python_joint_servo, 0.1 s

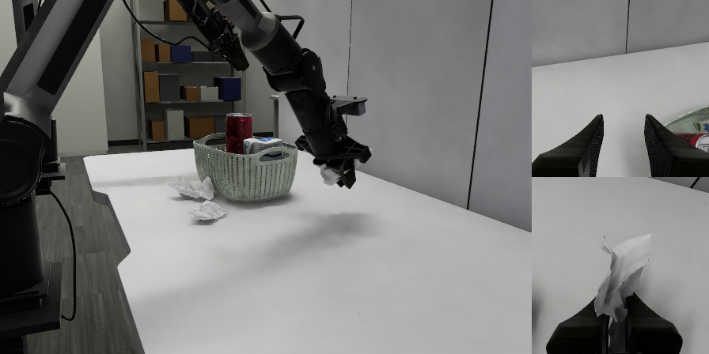R joints 24 127 -86 -12 21 15, 497 -99 61, 53 19 -83, 33 -94 0, 9. L joints -3 91 -76 -3 41 8, 437 284 248, 61 -8 -79, -13 -99 0, 40. Camera 81 -800 255, 35 91 -23, 93 -36 0
right.servo_j([0.422, 2.219, -1.507, -0.208, 0.370, 0.256])
right.gripper.move(0.009)
left.servo_j([-0.056, 1.580, -1.332, -0.056, 0.710, 0.142])
left.gripper.move(0.040)

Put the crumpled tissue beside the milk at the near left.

right.servo_j([0.429, 2.202, -1.518, -0.212, 0.385, 0.246])
right.gripper.move(0.000)
left.gripper.move(0.039)
